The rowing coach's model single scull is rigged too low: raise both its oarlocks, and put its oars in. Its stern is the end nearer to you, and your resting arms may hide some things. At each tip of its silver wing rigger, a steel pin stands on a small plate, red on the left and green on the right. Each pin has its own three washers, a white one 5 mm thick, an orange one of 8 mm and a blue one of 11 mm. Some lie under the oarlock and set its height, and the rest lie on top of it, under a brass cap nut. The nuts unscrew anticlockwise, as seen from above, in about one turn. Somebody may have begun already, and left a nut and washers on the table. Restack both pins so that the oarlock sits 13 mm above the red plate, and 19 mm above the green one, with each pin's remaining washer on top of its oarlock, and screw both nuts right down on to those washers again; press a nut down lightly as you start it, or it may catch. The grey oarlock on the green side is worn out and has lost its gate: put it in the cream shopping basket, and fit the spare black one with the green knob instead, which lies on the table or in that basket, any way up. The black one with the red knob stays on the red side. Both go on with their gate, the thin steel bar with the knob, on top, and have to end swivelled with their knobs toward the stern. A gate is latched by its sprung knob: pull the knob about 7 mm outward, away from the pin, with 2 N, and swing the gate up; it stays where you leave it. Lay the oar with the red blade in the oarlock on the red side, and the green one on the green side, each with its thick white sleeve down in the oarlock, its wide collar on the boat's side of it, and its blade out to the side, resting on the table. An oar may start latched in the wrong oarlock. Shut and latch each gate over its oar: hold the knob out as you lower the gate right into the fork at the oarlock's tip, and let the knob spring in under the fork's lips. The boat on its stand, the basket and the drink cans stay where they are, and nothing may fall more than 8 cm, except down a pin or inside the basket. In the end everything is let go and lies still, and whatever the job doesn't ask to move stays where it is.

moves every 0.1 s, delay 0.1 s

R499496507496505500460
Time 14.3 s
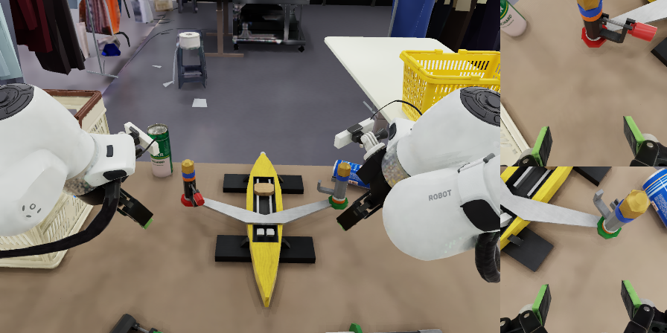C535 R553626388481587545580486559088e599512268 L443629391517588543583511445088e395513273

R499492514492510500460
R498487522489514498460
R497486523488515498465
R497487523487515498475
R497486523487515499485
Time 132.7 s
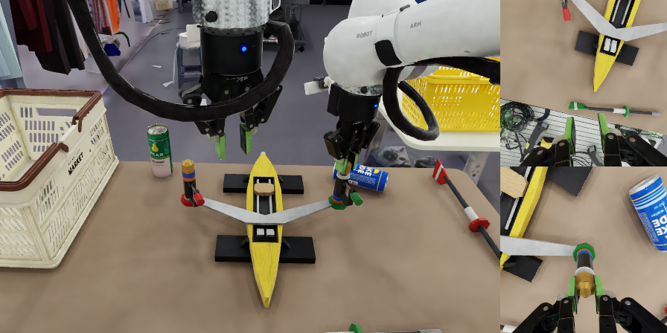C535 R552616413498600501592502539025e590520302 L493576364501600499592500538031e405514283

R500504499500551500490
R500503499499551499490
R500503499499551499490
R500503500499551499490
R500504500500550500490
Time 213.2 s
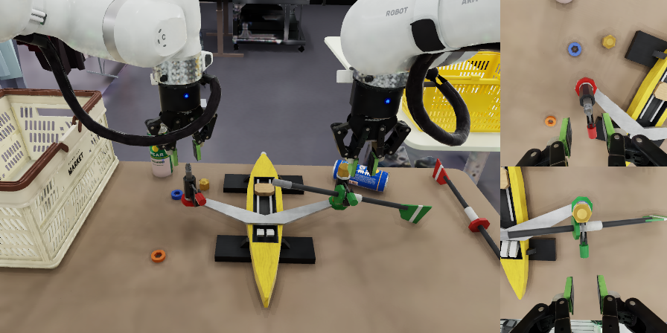C535 R553604392499600499600501508033e594513282 L467612414501600500589500545041e412523308

L502501504
L501501502
hold
hold
L500509500
L500517499
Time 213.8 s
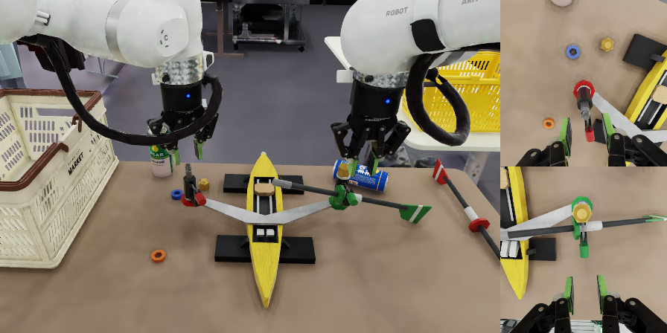C535 R553604392499600499600501508033e594513282 L467613414500600499589500545041e413524309

L501524500499499499500
L501522500
L501516501
L501513500
L501511500
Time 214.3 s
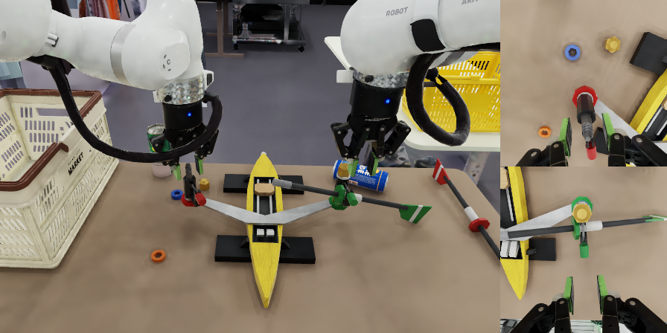C535 R553604392499600499600501508033e594513282 L467623414501600498589500546041e414525311

L501511500
L501509500
L501505500
L501505500
L501506500
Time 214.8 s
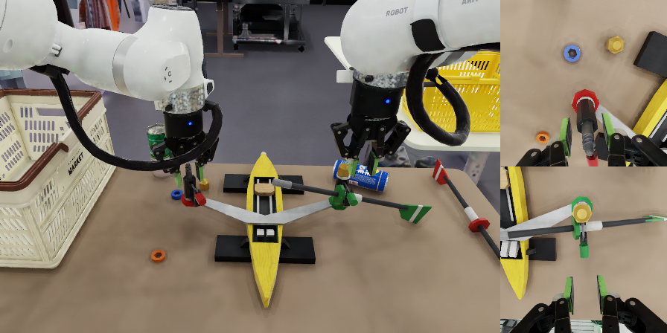C535 R553604392499600499600501508033e594513282 L467626414501600499589500546041e414526312

L501507500
L501505500
L501503500
L501502500500500500460
L501501501500500500460
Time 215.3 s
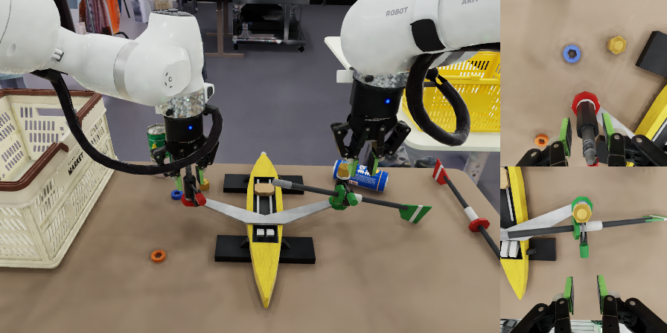C535 R553604392499600499600501508033e594513282 L467629414501600499589500546038e415526312

L501500501500500500463
L500501500500500500473
L499501500500500500475
L500501500500500500475
L500501500500500500475
hold
L500490500
L500480500
L500467500
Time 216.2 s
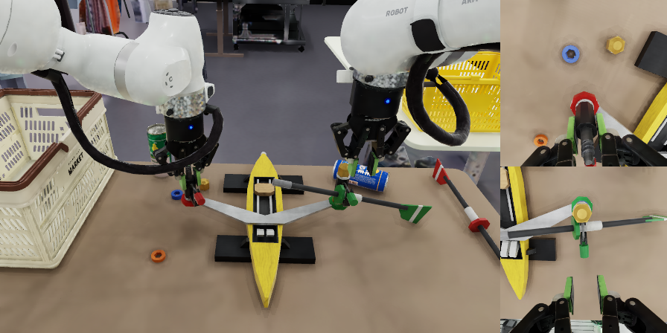C535 R553604392499600499600501508033e594513282 L467626414501600499589499546025e414525312

L500463499
L500465499
L500466500
L500466500
L501466500
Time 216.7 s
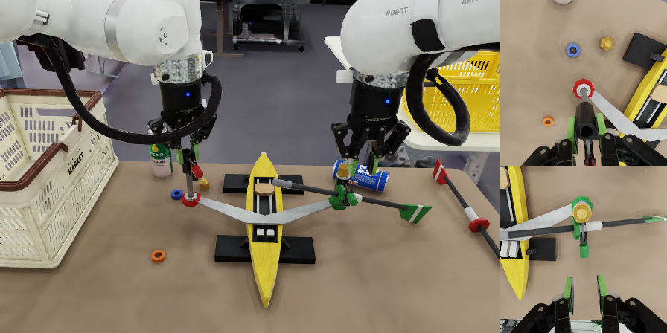C535 R553604392499600499600501508033e594513282 L467608415501600499589499546025e413523309

L493476502500499501490
L485485504500498501490
L475501507500496500490
L471510508500496499490
L476512506500497499490
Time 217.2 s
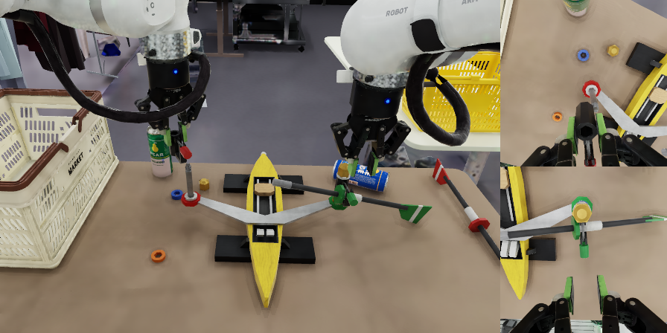C535 R553604392499600499600501508033e594513282 L458604417500600498586500550025e411523308

L483518505500497499490
L487523503500496500490
L489523504500496500490
L492525504501496500490
L495526502501496499490
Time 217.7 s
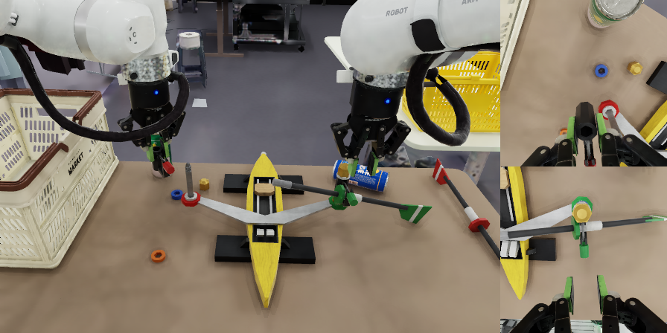C535 R553604392499600499600501508033e594513282 L450615420500600498583501556025e410524310

L492534502501496499490
L492535504500496499490
L495530503500496500490
L498525502500496500490
L499514501
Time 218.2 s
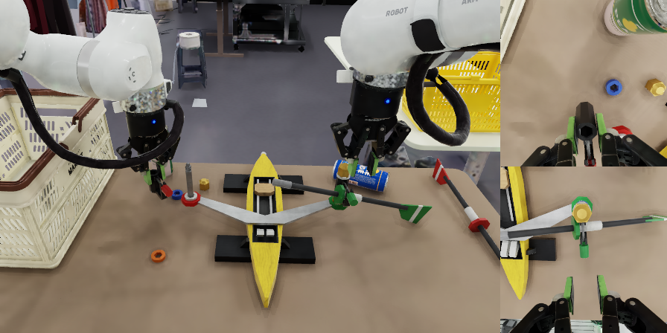C535 R553604392499600499600501508033e594513282 L446633420501600498579501562025e410526314

L499510501
L500509501
L500513501
L501511502
L501505501
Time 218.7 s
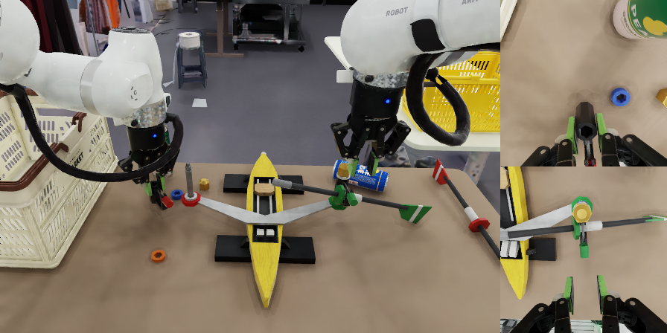C535 R553604392499600499600501508033e594513282 L446639421501600498578501562025e411527316

L501504501
L501505500
L501507501
L501504501
L502502501
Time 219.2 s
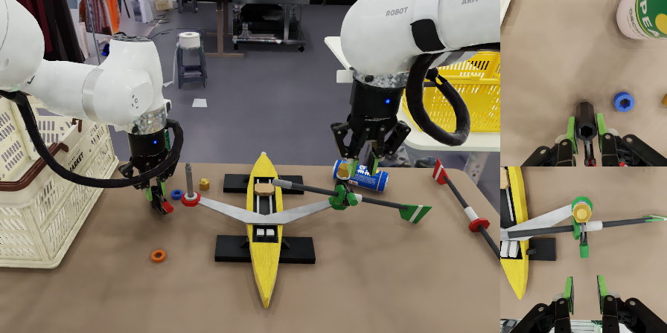C535 R553604392499600499600501508033e594513282 L445642421501600498578501562025e412528317

L502502501
L502502501501499500516
L502500501501500500516
L502499500500500500516
L501499500500500500509
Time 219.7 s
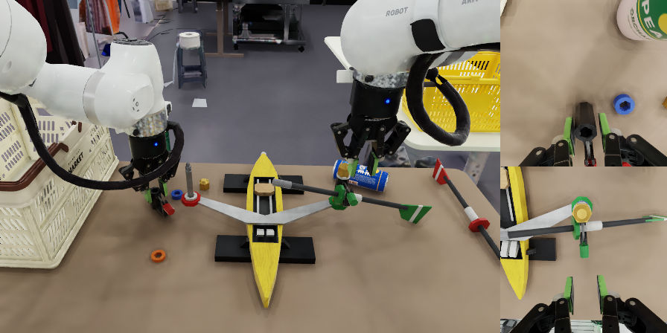C535 R553604392499600499600501508033e594513282 L446643421500600498578501562041e412528317

hold
hold
L500488500
L500477500
L500468497
L500468495
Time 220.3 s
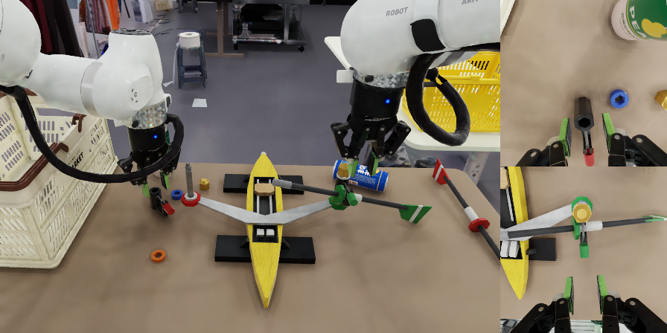C535 R553604392499600499600501508033e594513282 L446634421501600499578500563041e411526314

L504482483
L507492472
L508503463
L507505464
L507506464
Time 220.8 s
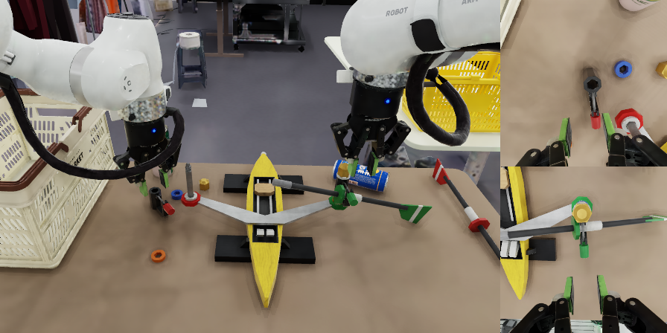C535 R553604392499600499600501508033e594513282 L449630407501600498578501563041e408521305

L505503479
L504504479
L505506475
L508509466501500499500
L505504480
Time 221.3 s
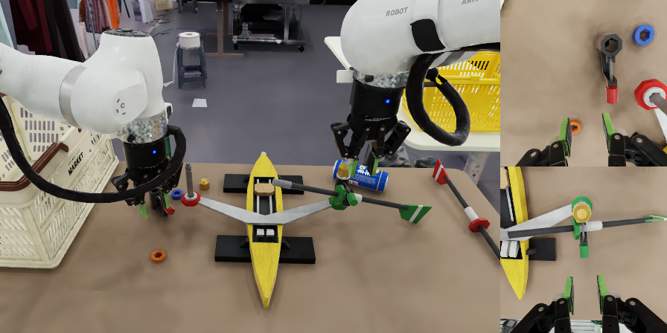C535 R553604392499600499600501508033e594513282 L452633393501600498578500563041e405517297

L501504486
L503506486
L505507482
L504504486
L502503490
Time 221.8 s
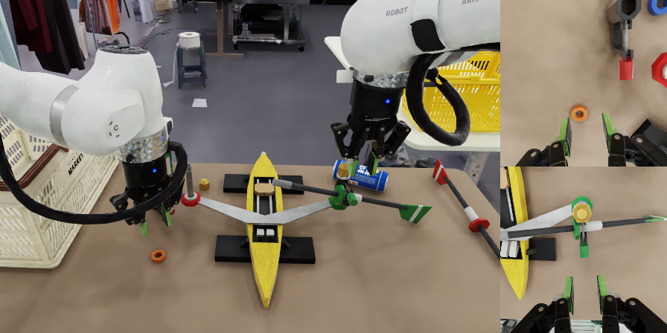C535 R553604392499600499600501508033e594513282 L453635386502600499578499563041e404516292

L502503492
L502503492
L501502493
L501502493
L501502493
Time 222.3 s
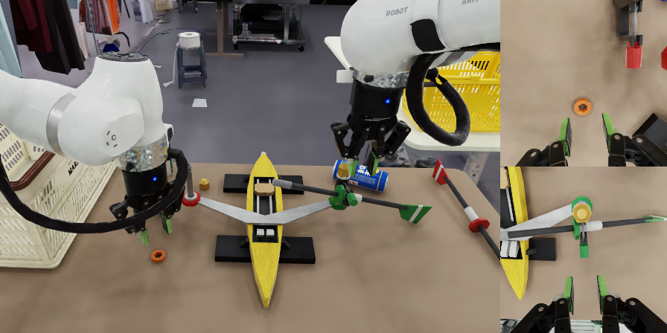C535 R553604392499600499600501508033e594513282 L454637382502600499578499563041e403515290

L501501495
L501500498
hold
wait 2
L500509500
L500517499
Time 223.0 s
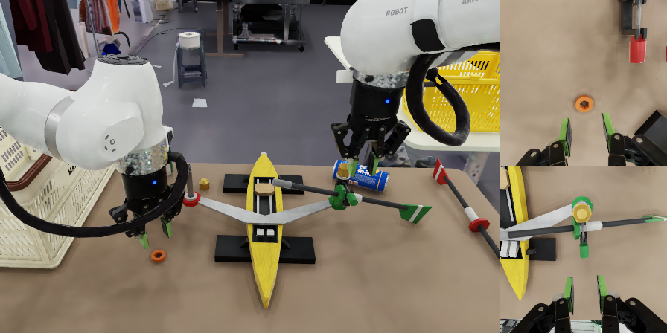C535 R553604392499600499600501508033e594513282 L454638381502600499578499563041e403515290

L500516500
L500512501501500501500
L500509500
L500512500
L500512500
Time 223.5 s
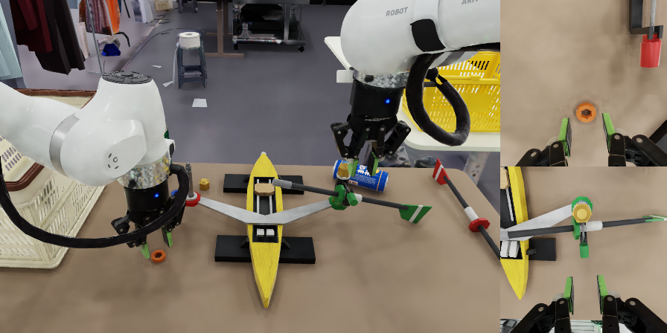C535 R553604392499600499600501508033e594513282 L454645381501600500578500563041e405516293

L500506501
L499505500
L499506500
L499508500
L500506501
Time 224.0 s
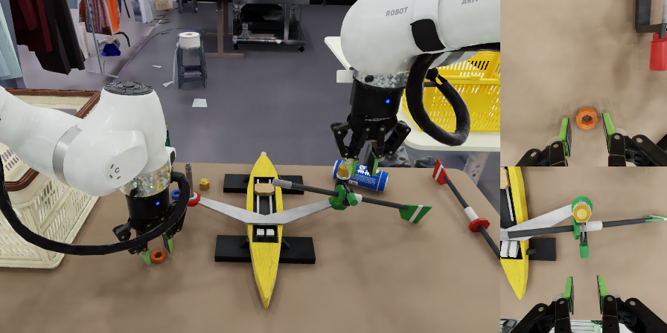C535 R553604392499600499600501508033e594513282 L454648381501600500578500563041e406517294

L500504501
L500502501500501500460
L500501501500501500460
L500500501500500500462
L500501501500500500472
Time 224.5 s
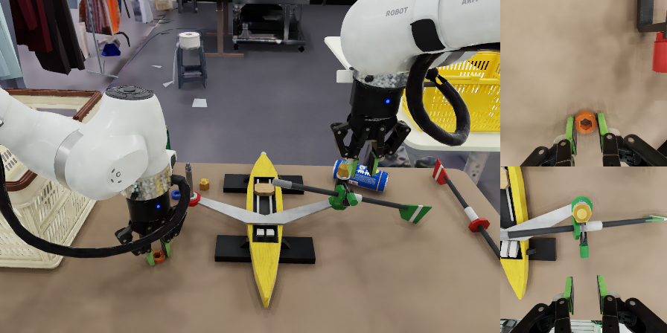C535 R553604392499600499600501508033e594513282 L454649381501600500578500562027e406517295

L500501500500500500473
L500501500500500500473
L500501500500500500473
L500501500
L500490500
L500479500
L501462503
L501454505
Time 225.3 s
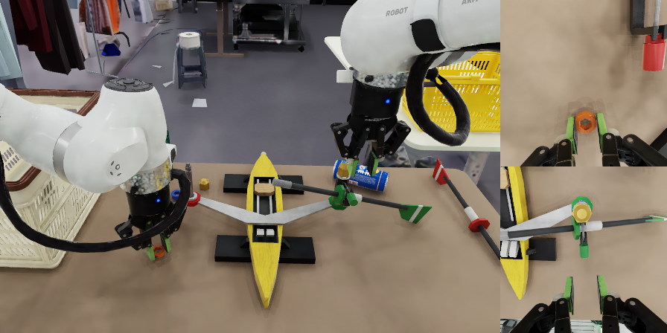C535 R553604392499600499600501508033e594513282 L455642382501600500578499562027e405516293

L504449511
L505447513
L506447515
L505450514
L506459517
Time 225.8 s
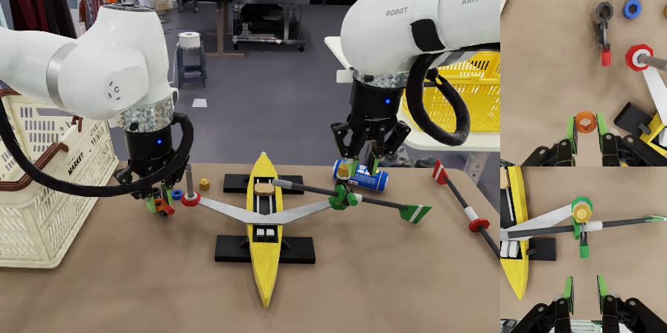C535 R553604392499600499600501508033e594513282 L457616389501600501578499562027e402515289

L508466520
L511481527
L513492531
L510498524
L509499521
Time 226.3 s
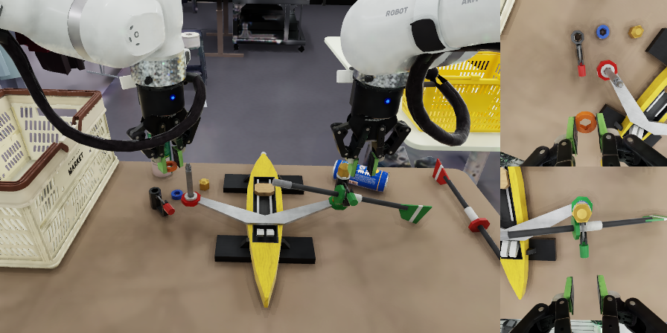C535 R553604392499600499600501508033e594513282 L462608403500600500578500562027e407518297

L507498519
L508500520
L507502516
L505499509
L503500505
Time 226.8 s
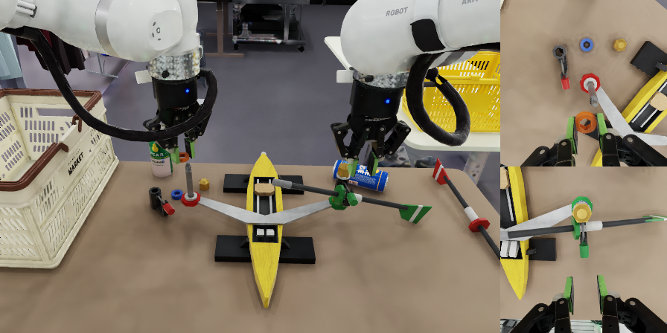C535 R553604392499600499600501508033e594513282 L466608411500600500578500562027e411521305

L502503504
L502505505
L502504505
L503503504
L503503504
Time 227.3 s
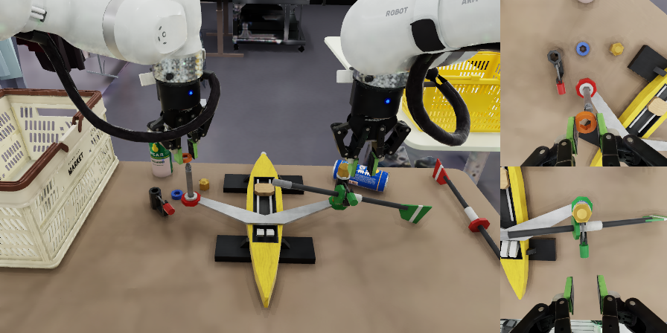C535 R553604392499600499600501508033e594513282 L467611414500600500578500562027e412523308

L502502503
hold
L501498500
L501497499
L501498499
L501498499
L501498499
L500498499
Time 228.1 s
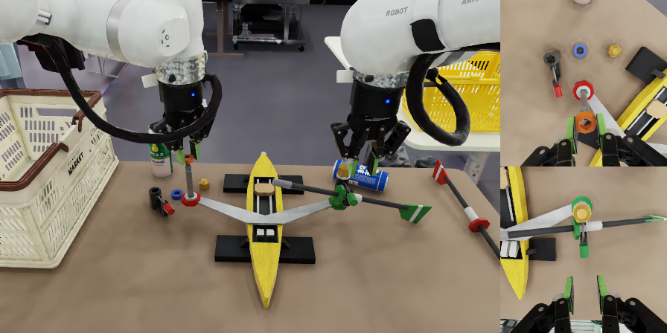C535 R553604392499600499600501508033e594513282 L467612415501600500578500562027e413524309

hold
hold
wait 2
L500504499500499500490
L500508499
L500508499
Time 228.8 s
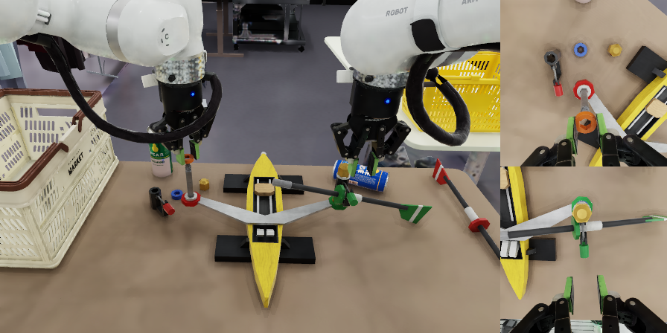C535 R553604392499600499600501508033e594513282 L467613414500600499578500563027e413524309

L500506499500507500490
L499505498500515500490
L498504499500518500490
L497504500500518500490
L501503500500519500490
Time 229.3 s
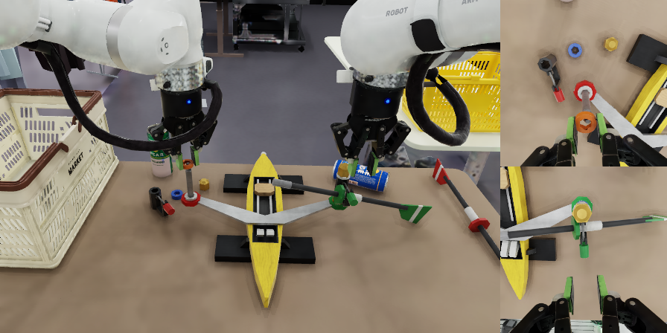C535 R553604392499600499600501508033e594513282 L467615414500600499591500542027e413524309

L504503499500519500490
L502504501500518500490
L498504504500518500490
L500505503500519500490
L503505502500519500490
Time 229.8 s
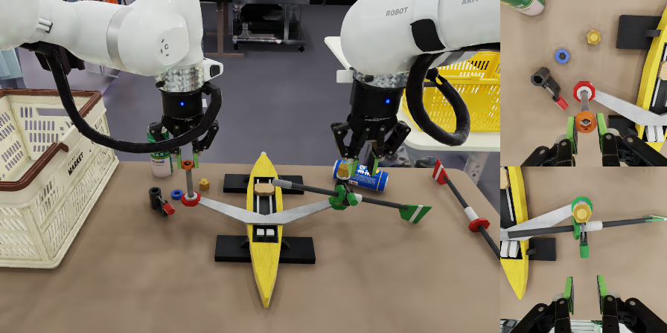C535 R553604392499600499600501508033e594513282 L467616415500600499600500508027e413524310

L502505500500510500490
L500506500
L500509500
L500510500
L501511500
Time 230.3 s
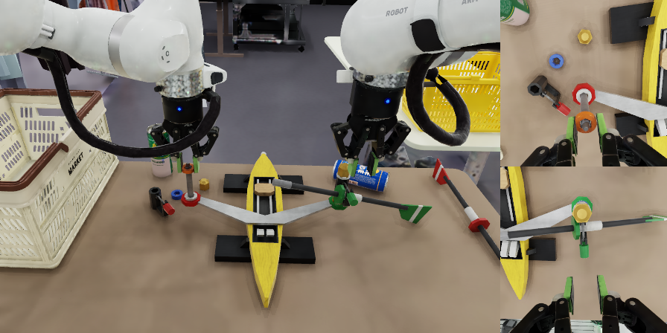C535 R553604392499600499600501508033e594513282 L467619414500600499600500499027e413524310

L501511500
L500512500
L500507500
L500507500
L500508500
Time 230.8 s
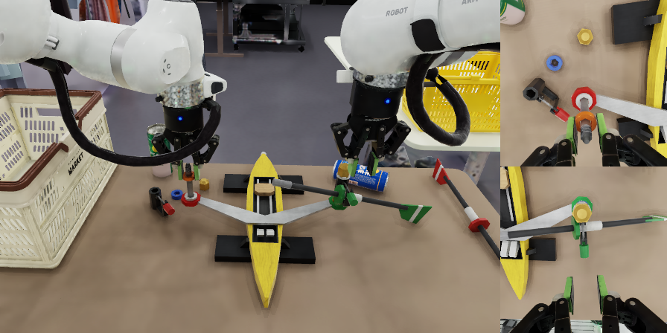C535 R553604392499600499600501508033e594513282 L467623414500600499600500499027e413525311

L500512500
L500511500
L500509500
L500508500
L500509500
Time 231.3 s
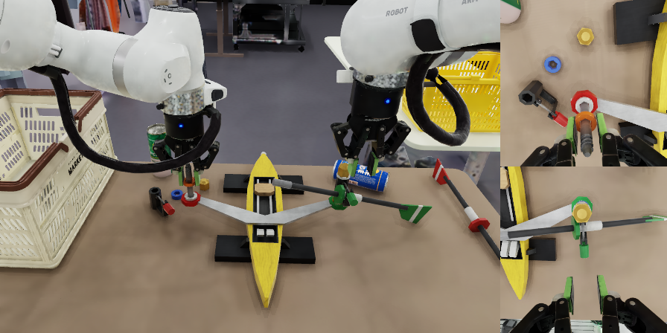C535 R553604392499600499600501508033e594513282 L467627414500600499600500499027e414526312

L500509500
L500506500
L500503500
hold
hold
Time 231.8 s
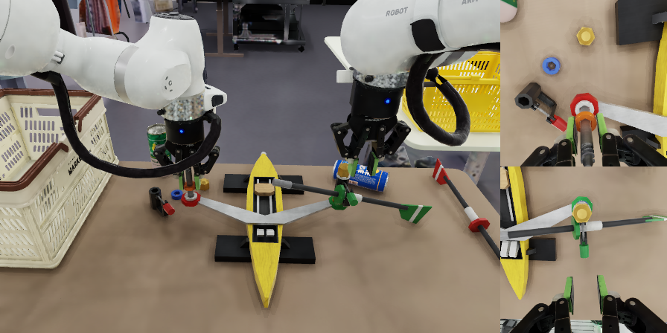C535 R553604392499600499600501508033e594513282 L467630414500600499600500499027e414526313

hold
L500501500500500500515
L500500500500500500515
L500500500500500500514
L500499500500500500507
L500499501
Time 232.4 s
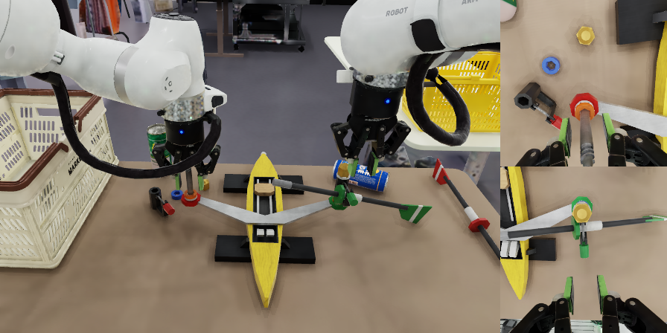C535 R553604392499600499600501508033e594513282 L467630414500600499600500499041e414526313

hold
hold
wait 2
L500488500
L500477500
L500461499
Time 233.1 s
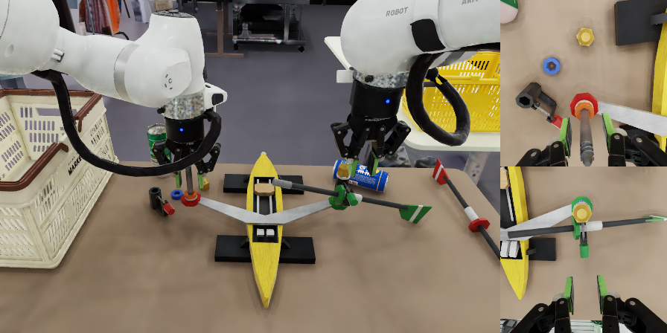C535 R553604392499600499600501508033e594513282 L468626415500600499600500499041e413525312

L500455498
L495460501500497500500
L489469502499494500500
L477483506499489500500
L470488508500485500500
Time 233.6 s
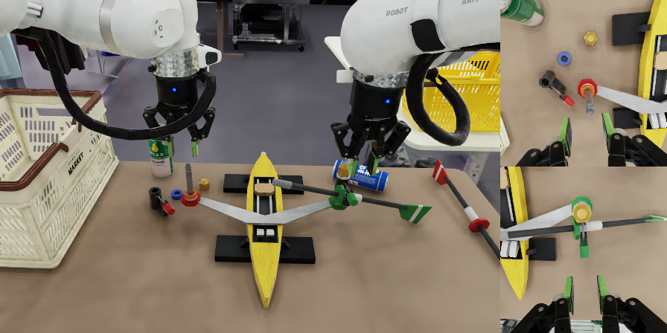C535 R553604392499600499600501508033e594513282 L463608416500600499600500508041e411523309

L479494506500490500500
L485505503500492500500
L485514503500491500500
L481523506500486500500
L485524504500483499500
